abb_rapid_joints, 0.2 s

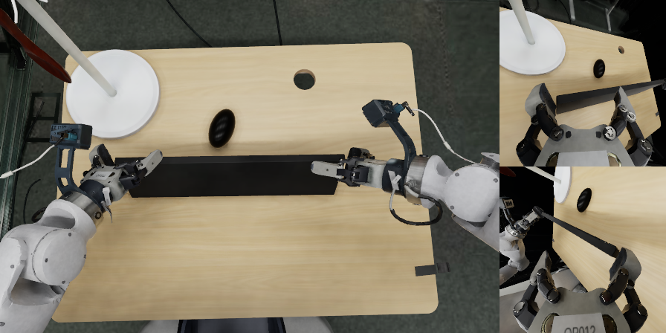R joints -147 54 98 -97 69 -34 14, 452 -163 155, 29 76 -58, 22 -64 -73, 112. L joints 88 -53 -69 -113 29 22 -37, 483 190 143, 74 -36 -57, -11 -90 42, 112. Camera 313 -27 873, 19 1 -98, -1 -100 -1
T_ROB_R: MoveAbsJ [-147.1,53.7,97.9,-97.1,69.0,-34.4,14.5], vmax, fine, tool0;
T_ROB_R: g_MoveTo 112.4;
T_ROB_L: MoveAbsJ [87.9,-53.0,-68.9,-112.6,28.7,22.3,-36.6], vmax, fine, tool0;
T_ROB_L: g_MoveTo 112.4;

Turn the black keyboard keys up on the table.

T_ROB_R: MoveAbsJ [-143.6,49.4,97.1,-105.0,55.5,-33.3,0.9], vmax, fine, tool0;
T_ROB_R: g_MoveTo 110.1;
T_ROB_L: MoveAbsJ [95.1,-53.5,-70.6,-116.6,32.7,17.5,-27.2], vmax, fine, tool0;
T_ROB_L: g_MoveTo 110.0;
